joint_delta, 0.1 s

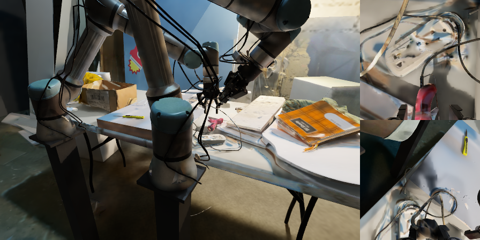R joints 36 -102 122 -78 -72 -11, 308 -358 224, -5 59 -81, 75 55 36, 27. L joints 32 -53 81 -119 -103 -68, 433 -269 106, -17 -14 -97, -17 98 -11, 52. Camera -420 -549 437, 81 43 -39, 47 -88 0

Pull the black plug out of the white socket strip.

R500497497505500500473 L496509482519514521501
